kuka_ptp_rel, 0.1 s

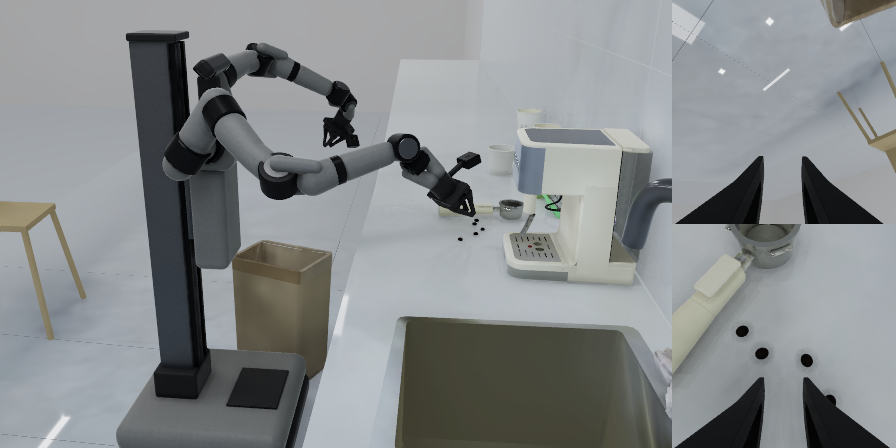R joints -52 32 -29 -86 47 57 -12, 645 -139 48, 62 37 -69, 53 -84 3, 24. L joints -100 72 -112 -74 1 33 -87, 225 588 33, -48 26 -84, -69 -71 17, 23. Camera 484 -1691 573, -9 93 -34, 99 10 0

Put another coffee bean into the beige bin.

R: PTP_REL {A1 -0.14, A2 -0.80, A3 0.00, A4 0.68, A5 0.14, A6 0.86, A7 0.44}
R: GRIP(24.6)
L: GRIP(24.8)
